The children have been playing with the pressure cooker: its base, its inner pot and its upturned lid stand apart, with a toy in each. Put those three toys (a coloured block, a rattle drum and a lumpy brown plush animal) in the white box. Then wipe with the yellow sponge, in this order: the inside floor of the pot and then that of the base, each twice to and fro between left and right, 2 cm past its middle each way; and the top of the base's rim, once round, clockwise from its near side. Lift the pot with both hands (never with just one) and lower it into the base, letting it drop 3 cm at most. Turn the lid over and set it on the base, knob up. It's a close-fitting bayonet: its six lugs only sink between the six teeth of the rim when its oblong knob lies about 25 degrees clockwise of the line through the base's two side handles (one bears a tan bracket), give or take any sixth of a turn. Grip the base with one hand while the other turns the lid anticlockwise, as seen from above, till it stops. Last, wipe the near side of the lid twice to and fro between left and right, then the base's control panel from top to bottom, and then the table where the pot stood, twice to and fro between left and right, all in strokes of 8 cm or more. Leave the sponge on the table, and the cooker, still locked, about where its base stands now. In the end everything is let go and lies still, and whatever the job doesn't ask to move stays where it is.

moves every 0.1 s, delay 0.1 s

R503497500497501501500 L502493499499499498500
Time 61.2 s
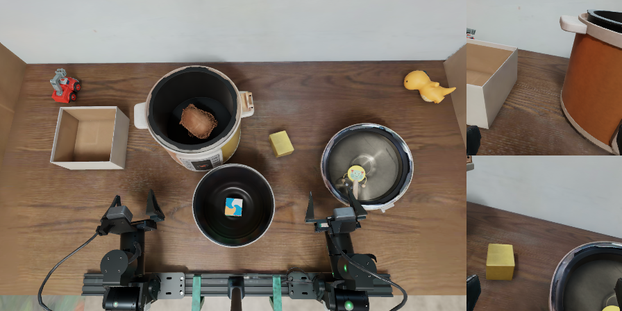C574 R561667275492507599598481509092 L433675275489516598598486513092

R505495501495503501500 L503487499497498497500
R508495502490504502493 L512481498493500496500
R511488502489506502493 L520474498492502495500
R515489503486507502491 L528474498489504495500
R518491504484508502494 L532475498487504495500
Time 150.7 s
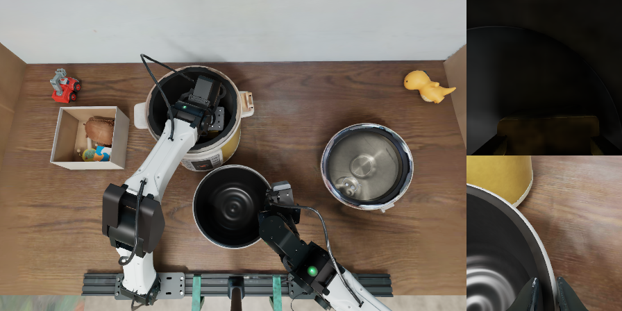C574 R524679277483557581598503518014 L483692337511590541599493489046

L467492505503501508490
L455493505502499510490
L444493506502497511490
L441492506502496511490
L441491505502496512490
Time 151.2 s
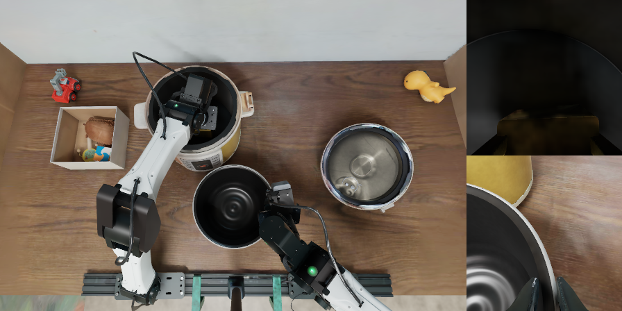C574 R524679277483557581598503518014 L476692338509591542599497486046

L449489503502496512490
L456487502503496511490
L467487500503496508490
L474488500502496506490
L493493501502496502490
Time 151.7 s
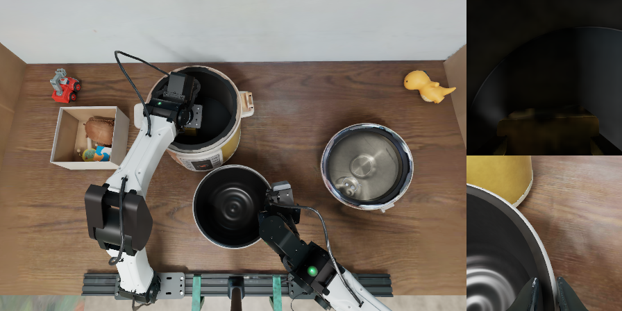C574 R524679277483557581598503518014 L465692339503591542599503487046

L509499501501497499490
L517502501500497497490
L528500502501498495490
L539498502501499494490
L547497500501501492490
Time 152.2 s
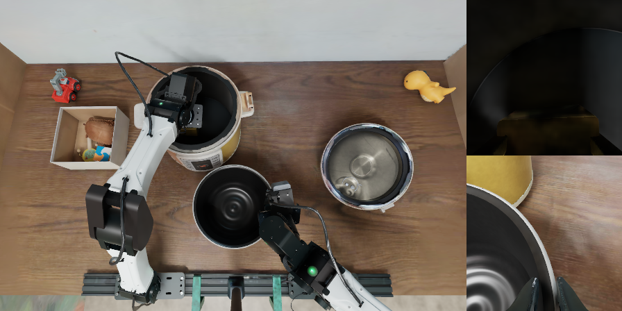C574 R524679277483557581598503518014 L466692339502591542600502491046

L549497498501501492490
L541491498502501492490
L535485499503501491490
L525486501503501493490
L517488503503502495490
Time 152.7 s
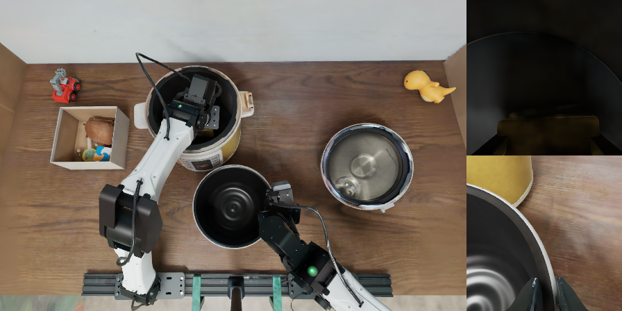C574 R524679277483557581598503518014 L479691338508590543599497489046

L498493503502501500490
L481499503500500505490
L472503502500500507490
L462499503500500508490
L453495504501499509490
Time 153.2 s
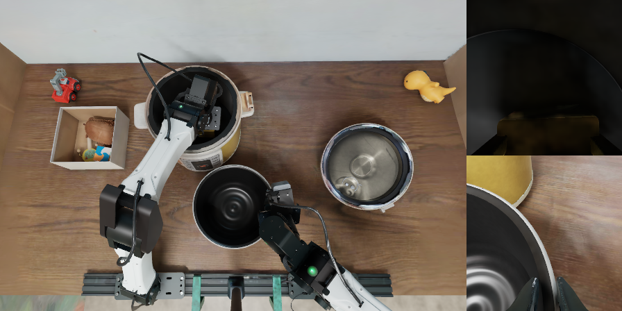C574 R524679277483557581598503518014 L479692337509590542599497487046

L448491505502498510490
L444490504502497511490
L450488503502497510490
L457486502503496510490
L467487500502496508490
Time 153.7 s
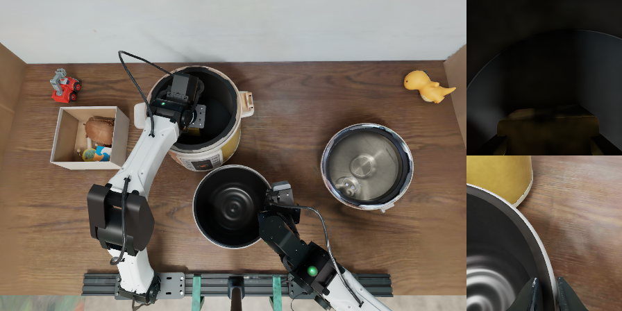C574 R524679277483557581598503518014 L467692339504591542599501487046

L475488500502496506490
L494494500502497502490
L510499501501497499490
L518503501500497497490
L529500501501498495490
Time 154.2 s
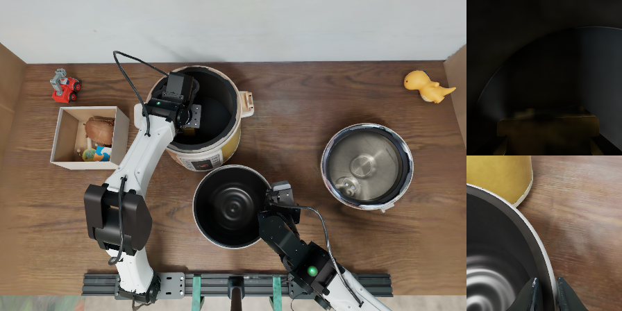C574 R524679277483557581598503518014 L464692339502591542599503489046

L540498501501499493490
L548497500501501492490
L550497499501501491490
L542491498502501491490
L535484499503501491490
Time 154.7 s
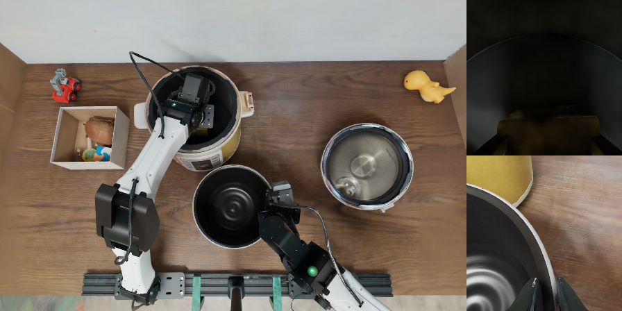C574 R524679277483557581598503518014 L475691339505590543600499490046

L526484501503501492490
L519484502503501494490
L507471505506502496490
L497458507510502498490
L492440508513505498490
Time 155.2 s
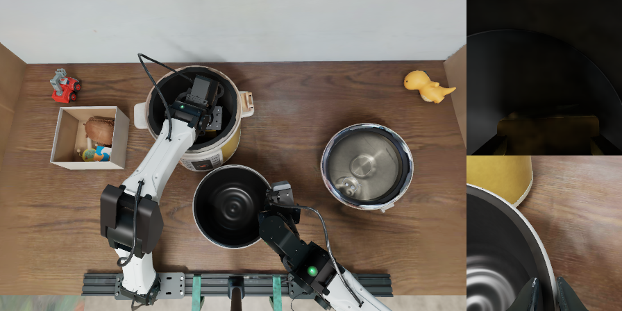C574 R524679277483557581598503518014 L481691337509590542599495489046

L490423509515508498490
L490430509514506498490
L494440509510510500490
L500453503504515503490
L510450499504521503490
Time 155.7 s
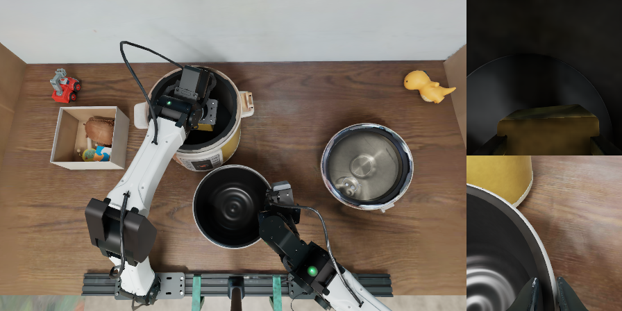C574 R524679277483557581598503518014 L479676337513587547598496480046

L518450499505524503490
L518454494504524503490
L517455491504524503490
L513462485503519502490
L510469480501515501490
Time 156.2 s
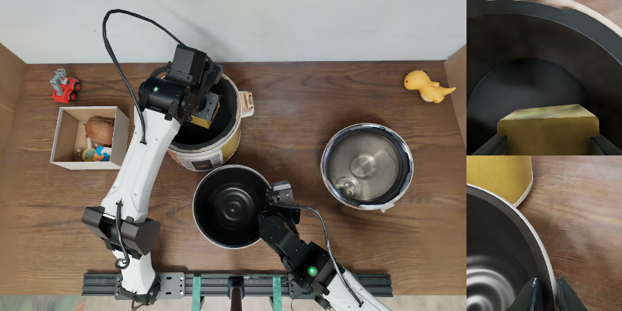C574 R524679277483557581598503518014 L483660333521589541590499456046

L507480485501510500490
L501471478503507499490
L494460466505505498490
L494460468505503498490
L498462480507503498490
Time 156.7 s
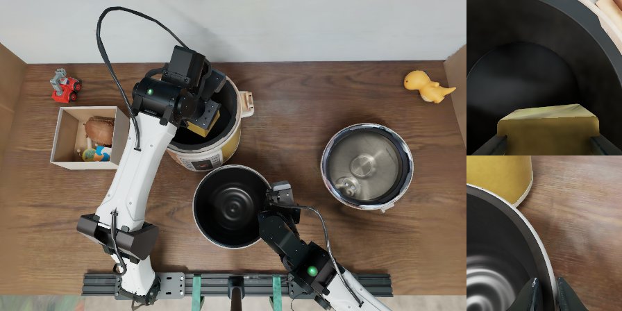C574 R524679277483557581598503518014 L482656324523591535585499448046

L501475490505502498490
L502487494502502499490
L502488495503502499490
L502487496503502499490
L502488496503502499490
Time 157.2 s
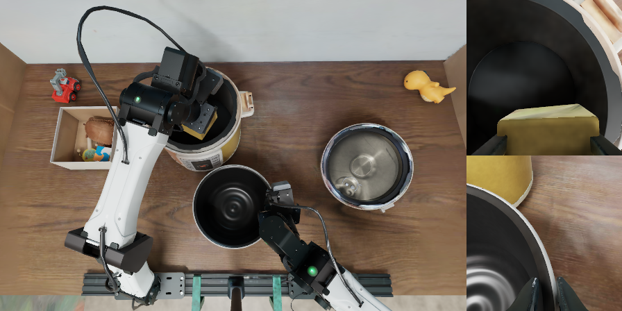C574 R524679277483557581598503518014 L482651322524590537585499447046

L501488497503501499490
L500488497503501499490
L500491498
L500495499
hold
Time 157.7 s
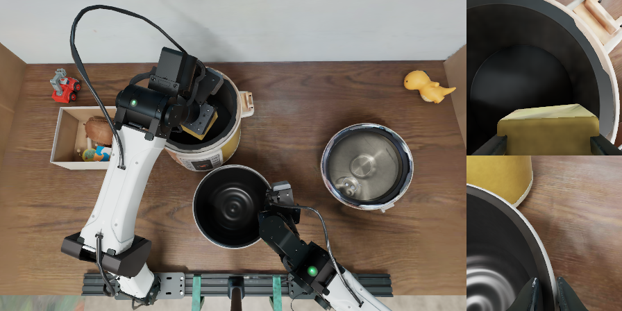C574 R524679277483557581598503518014 L482648320525589539584500446046

hold
hold
L507503490500497501490
L514506479500494501490
L520512471499494502490
L520517471499495502490
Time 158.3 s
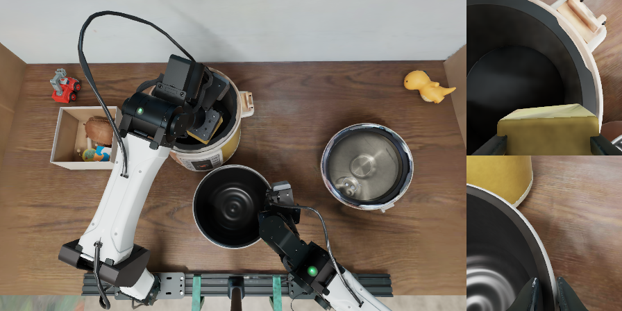C574 R524679277483557581598503518014 L487648316526588539583500444046

L496525482497491503490
L472530489495487504490
L463527496495485504490
L455522500496483504490
L452519501496481503490
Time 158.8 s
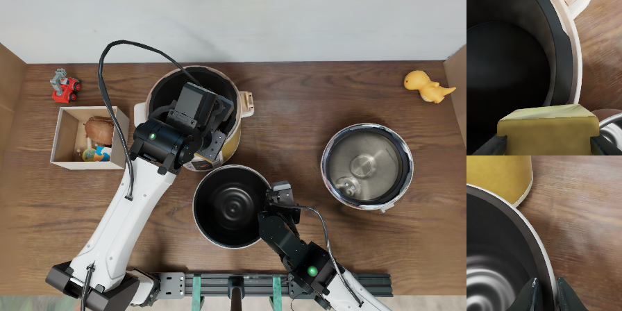C574 R524679277483557581598503518014 L486655307523590538586499449046

L458518500496484504490
L454518503496482504490
L450518505496480504490
L452517505496481504490
L449518509496480505490
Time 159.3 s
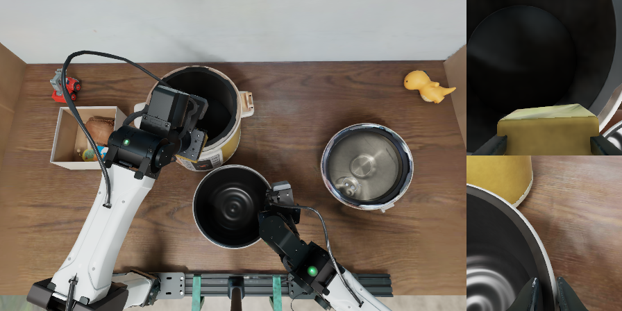C574 R524679277483557581598503518014 L473655308518589541593497464046

L449518513496479505490
L453517513496481505490
L453518518496480505490
L451518523495480504490
L455517525495481504490
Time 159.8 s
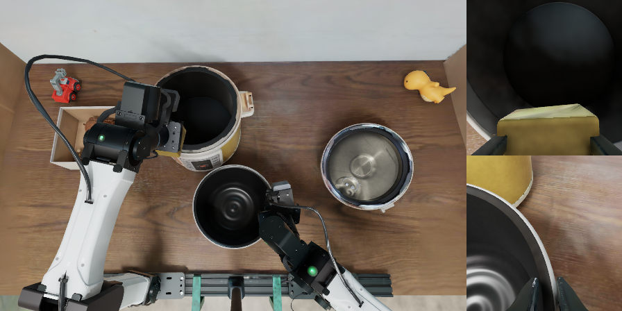C574 R524679277483557581598503518014 L460655312510589544598497482046

L456518527495482504490
L457518530496482504490
L460519528496484504490
L463519531495485503490
L465519535495487503490
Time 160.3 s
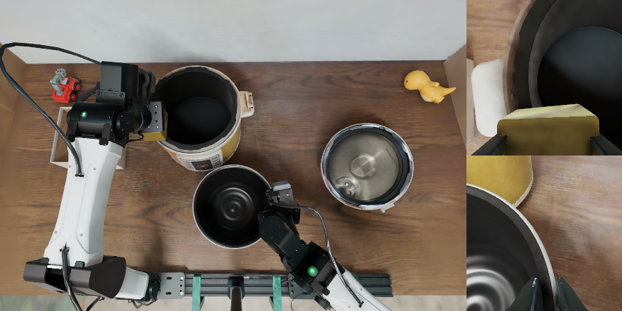C574 R524679277483557581598503518014 L448655323503589545600497499046

L468519534496488503490
L473521535495490503490
L476523538494491503490
L487521543500495504490
L497520544505499504490
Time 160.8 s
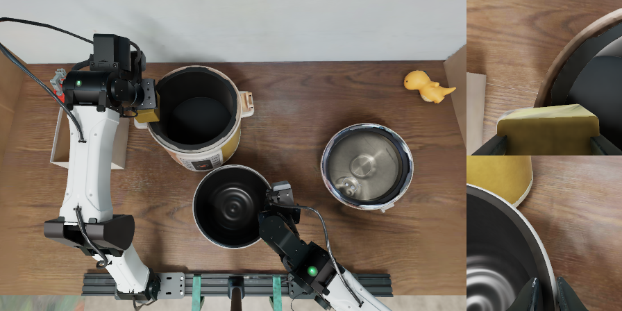C574 R524679277483557581598503518014 L442655337499590544600498506046

L499519533504500504490
L505520532505501504490
L513517535507503504490
L512519527504503504490
L518524524502505503490
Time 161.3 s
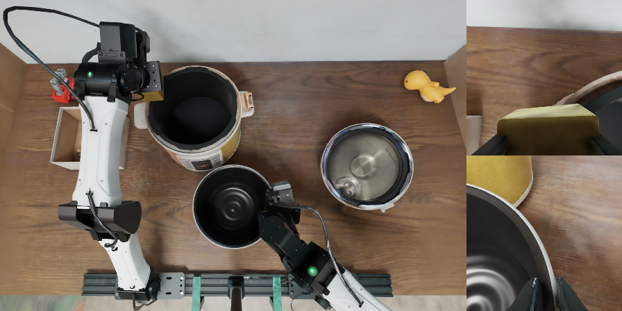C574 R524679277483557581598503518014 L445653350499582557600499503046

L523523526504506502490
L520524522502505501490
L525533517499506501490
L529538517499507501490
L526539514498507500490
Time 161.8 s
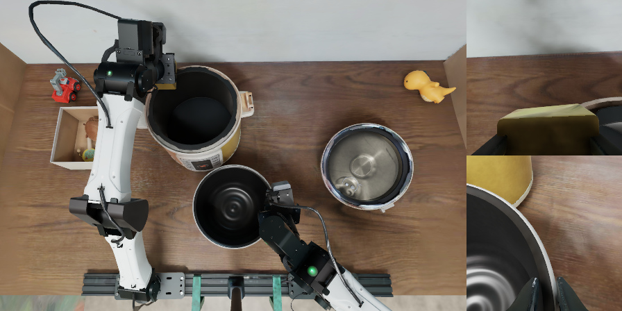C574 R524679277483557581598503518014 L455652358504574567600500495046

L532541510496508500490
L535537511497509500490
L528535510497507501490
L531532508497508501490
L535527507498509500490
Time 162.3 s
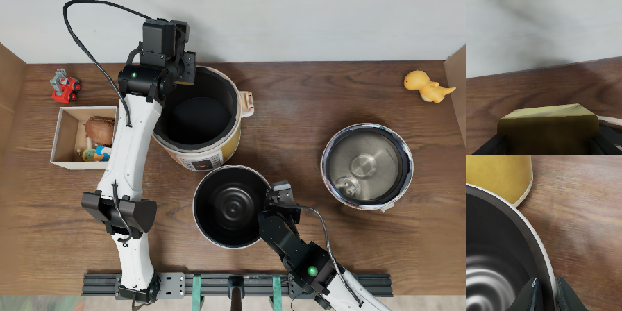C574 R524679277483557581598503518014 L468653362512570570599500484046

L529525507498507500490
L535525502497509500490
L539526498495510501490
L531526499495509501490
L532521493496509501490
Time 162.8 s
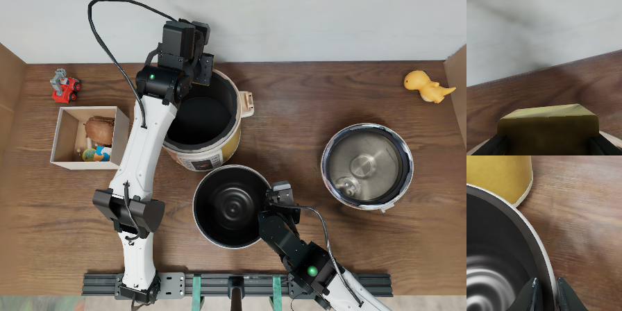C574 R524679277483557581598503518014 L480653361520569570596500473046

L530516487496509501490
L527514486496508501490
L531510479496510501490
L536508474495512501490
L532508477495510500490
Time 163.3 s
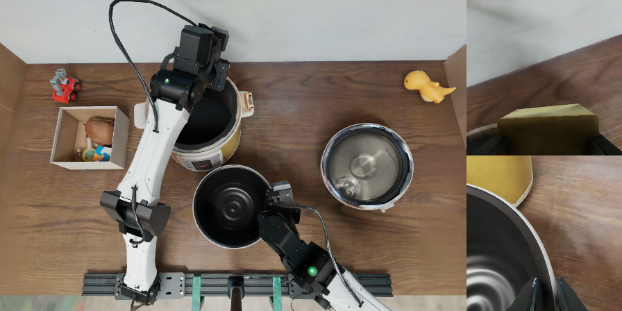C574 R524679277483557581598503518014 L490653356526569567593501463046

L531504473494510501490
L529501469493510501490
L524500474495509501490
L523504471493510502490
L521512464489510503490
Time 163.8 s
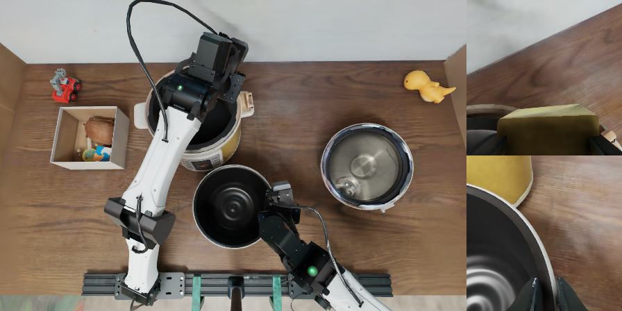C574 R524679277483557581598503518014 L500652346531574560588502453046

L516513468490508504490
L511515466489507506490
L504519462487506508490
L500516471490504507490
L495515469489503508490
